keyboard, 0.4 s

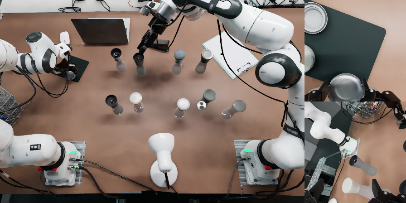R -77 721 485, -61 47 -63, -17 70 69, 89. L -530 995 524, -1 100 3, 100 1 -1, 63. Camera 1044, -2 95 32, 100 2 0

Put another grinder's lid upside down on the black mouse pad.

R> s1 i1 L> f11 x40
